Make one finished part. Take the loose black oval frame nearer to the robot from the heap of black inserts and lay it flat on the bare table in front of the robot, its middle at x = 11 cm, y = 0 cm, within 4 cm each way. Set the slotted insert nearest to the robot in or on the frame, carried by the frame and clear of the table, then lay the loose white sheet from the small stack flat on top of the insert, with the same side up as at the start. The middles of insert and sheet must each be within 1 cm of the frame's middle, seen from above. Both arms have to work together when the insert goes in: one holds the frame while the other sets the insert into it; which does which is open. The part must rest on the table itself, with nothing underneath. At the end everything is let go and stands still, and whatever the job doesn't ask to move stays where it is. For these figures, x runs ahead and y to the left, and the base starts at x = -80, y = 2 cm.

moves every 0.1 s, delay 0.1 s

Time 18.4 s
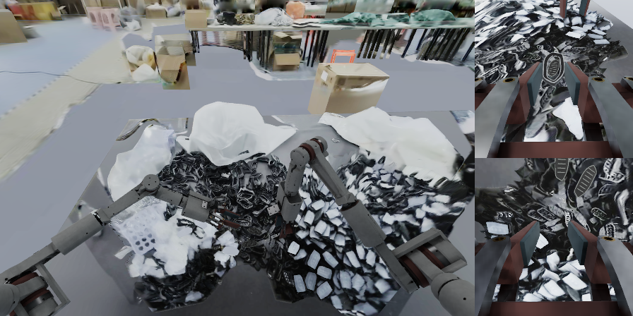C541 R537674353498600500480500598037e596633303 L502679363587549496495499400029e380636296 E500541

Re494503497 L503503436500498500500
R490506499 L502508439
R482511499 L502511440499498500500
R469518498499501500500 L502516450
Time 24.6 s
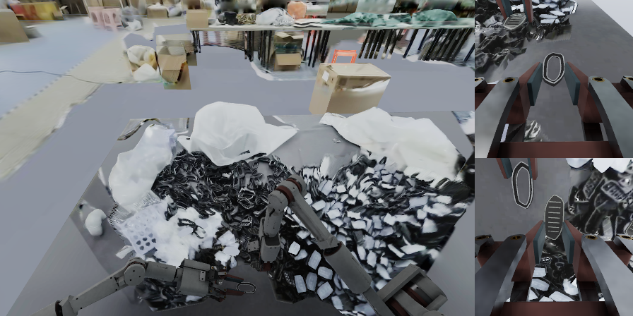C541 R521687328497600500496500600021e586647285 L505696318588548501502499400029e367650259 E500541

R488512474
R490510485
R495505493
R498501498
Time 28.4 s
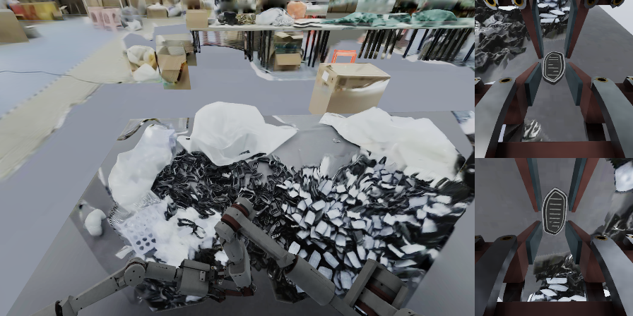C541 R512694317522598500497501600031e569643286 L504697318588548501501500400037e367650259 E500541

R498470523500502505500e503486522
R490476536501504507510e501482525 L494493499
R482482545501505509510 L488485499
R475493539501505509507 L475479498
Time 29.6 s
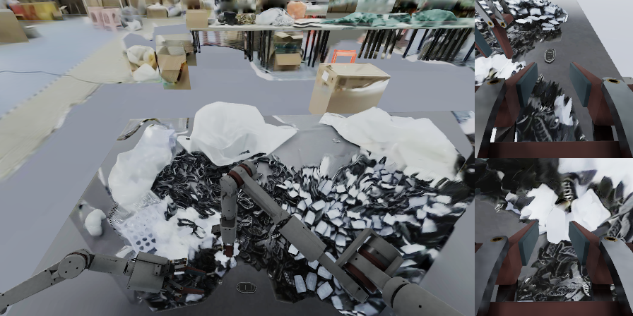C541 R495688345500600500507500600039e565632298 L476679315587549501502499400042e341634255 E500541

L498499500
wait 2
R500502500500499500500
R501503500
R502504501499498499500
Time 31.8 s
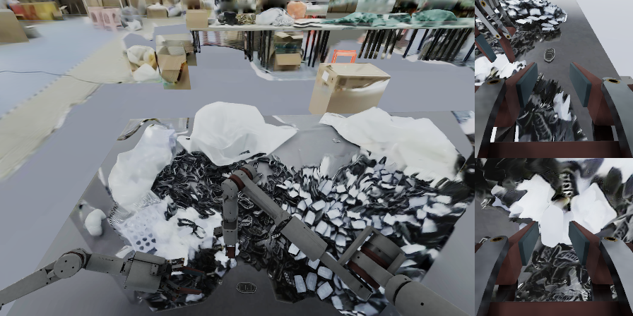C541 R496693346500600500504500600039e567632300 L475679314587549501501499400042e339633255 E500541

R500500500
hold
hold
R500499500
R500498500
hold
R500499500500500500492
R500500500500500500492
R500500500500500500494
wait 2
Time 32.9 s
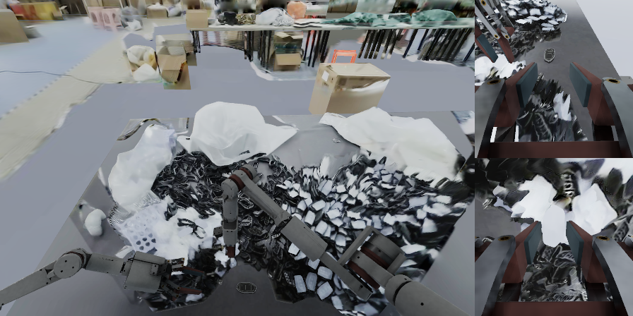C541 R496693345500600500504500600033e567632300 L475679314587549501501499400042e339633255 E500541

hold
R500500500500500500489
R500500499500500500489
R500500500500500500493
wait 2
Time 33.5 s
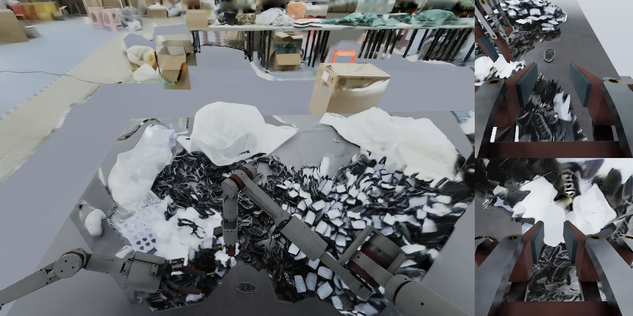C541 R496693346500600500504500600025e567632300 L475679314587549501501499400042e339633255 E500541

hold
R500489499
R500478498
R512480481500498500500
R525484464501497500500
R530497457501497501500
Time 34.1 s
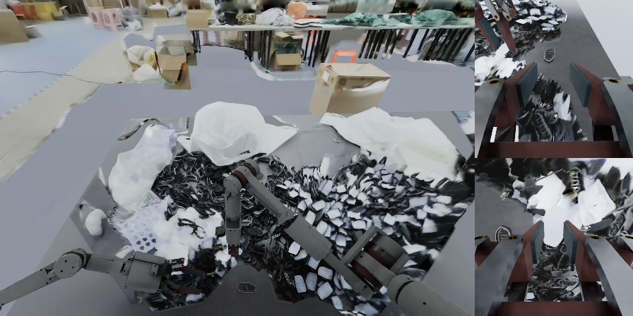C541 R500686340501600500502500600025e570634299 L475679314587549501501499400042e339633255 E500541

R531509454500496500500
R526514461
R520515470499499500500
R514514480
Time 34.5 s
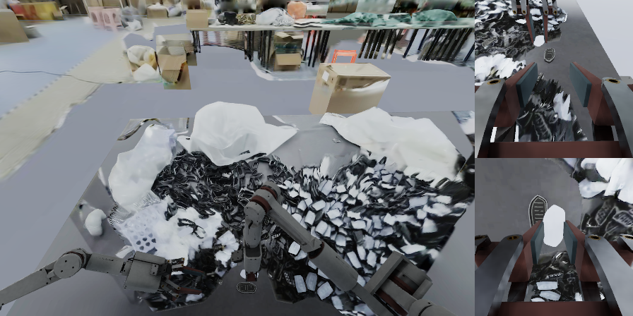C541 R512689323501600500498500600025e582644290 L475679314587549501501499400042e339633255 E500541

R509512488
R504506494
R501501498
hold
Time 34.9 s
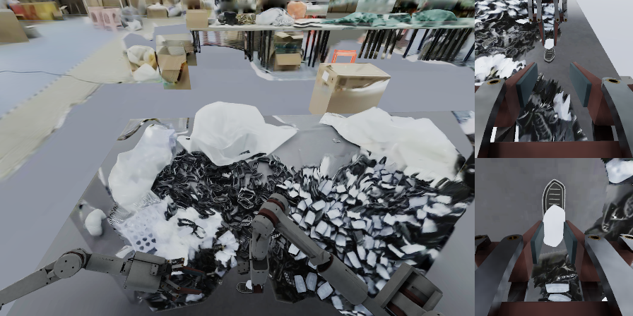C541 R515693318501600499498501600025e586647285 L475679314587549501501499400042e339633255 E500541

hold
R494501501
R488502501
R486502500500499500500
R487502499
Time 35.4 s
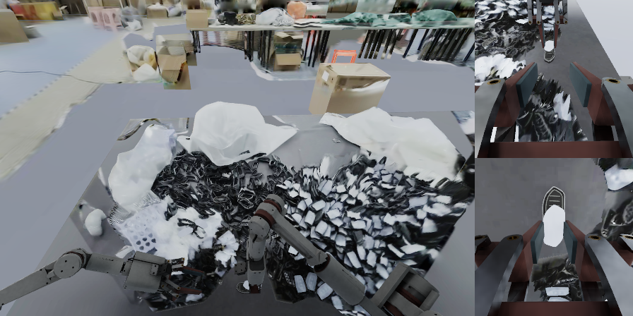C541 R512693318501600500498500600025e584647285 L475679314587549501501499400042e339633255 E500541

R490505499
R494507499
R498506499
R501505500
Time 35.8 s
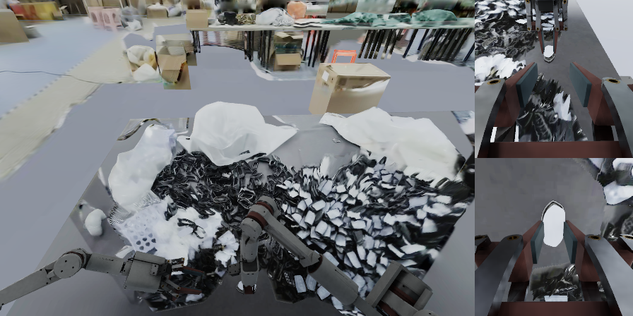C541 R509695318501600500497500600025e582646285 L475679314587549501501499400042e339633255 E500541

R501503500
hold
hold
hold
R500500500500500500512
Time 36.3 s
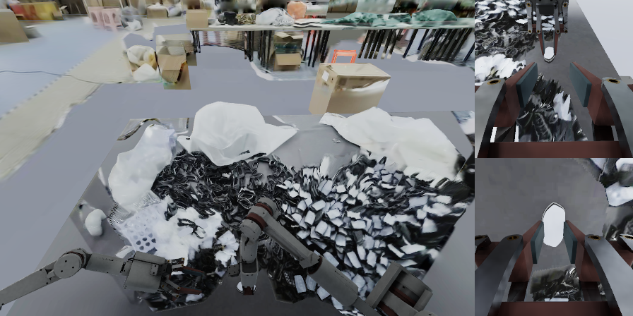C541 R508696318501600500497500600025e582647285 L475679314587549501501499400042e339633255 E500541

R500500500500499500512
R500500500500500500508
hold
hold
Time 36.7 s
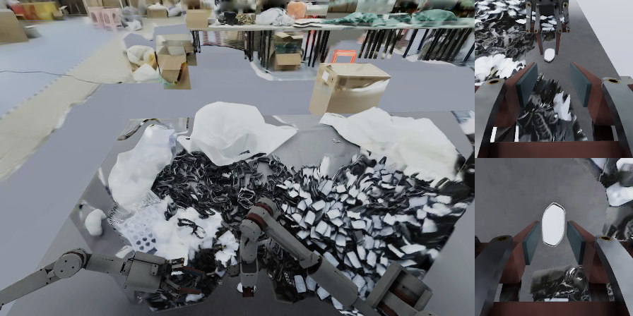C541 R508696318501600500497500600035e582647285 L475679314587549501501499400042e339633255 E500541

hold
R499498500
R498496500
R499488500501500501508
R501480500501499501508
R506473501500500500511
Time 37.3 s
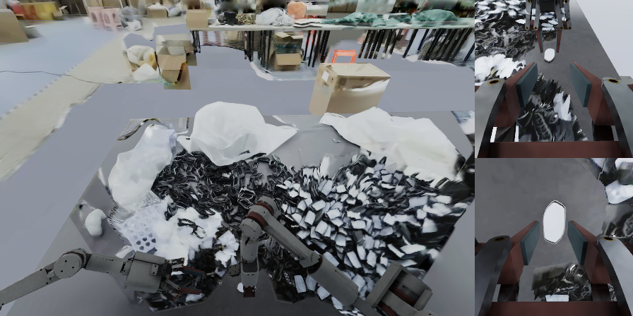C541 R509693317501600500497500600039e582646286 L475679314587549501501499400042e339633255 E500541

R510469501500500500508
R508476502500500500507
R505484502
R502492501
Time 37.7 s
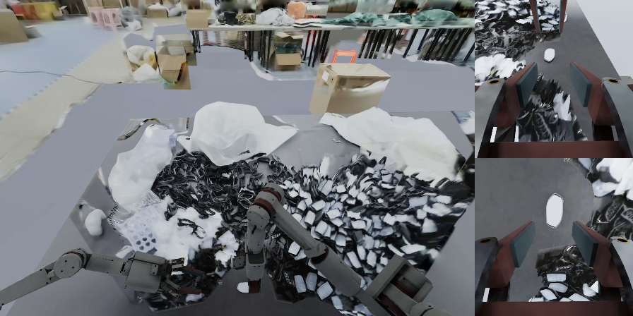C541 R512682317501600500497501600049e581644289 L475679314587549501501499400042e339633255 E500541

hold
hold
hold
hold
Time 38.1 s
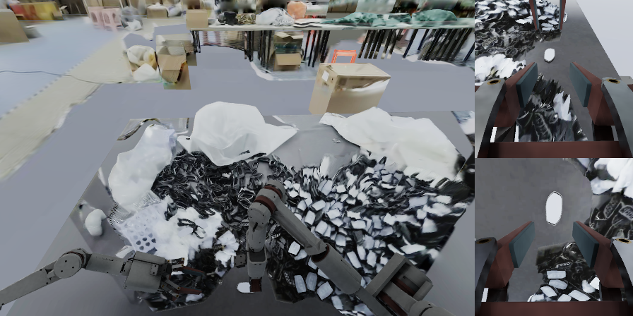C541 R513681318501600499497501600049e581644290 L475679314587549501501499400042e339633255 E500541

hold
hold
hold
hold
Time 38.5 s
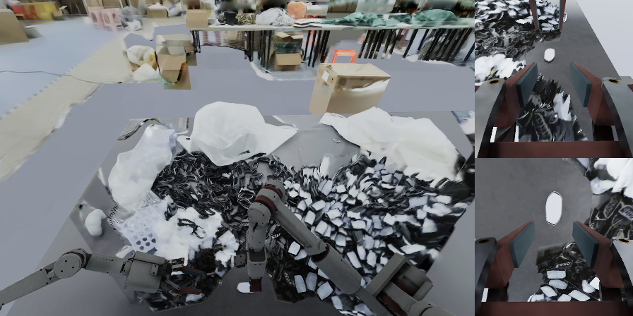C541 R513681318501600499497501600049e581644290 L475679314587549501501499400042e339633255 E500541

hold
hold
hold
hold
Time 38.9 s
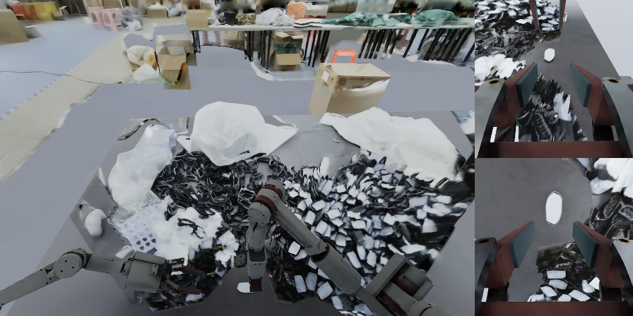C541 R513681318501600499497501600049e581644290 L475679314587549501501499400042e339633255 E500541

hold
hold
hold
hold
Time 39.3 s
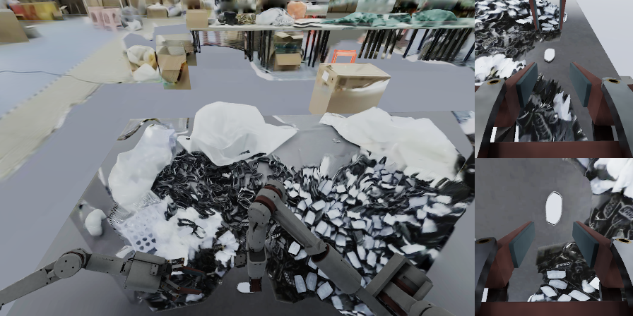C541 R513681318501600499497501600049e581644290 L475679314587549501501499400042e339633255 E500541

done
